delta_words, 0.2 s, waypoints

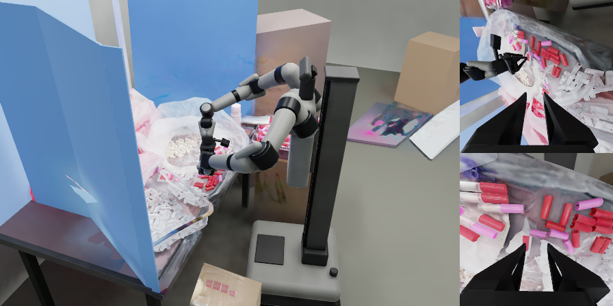R -104 1188 1692, 7 100 -3, -12 -2 -99, 38. L -105 1068 1464, -10 66 75, -9 74 -67, 30. Camera 1246, 0 56 83, 100 0 0

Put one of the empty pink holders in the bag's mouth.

R right 53 up 3 near 86 ccw 8 tipleft 9 open 18 L right 0 tipaway 0 open 1
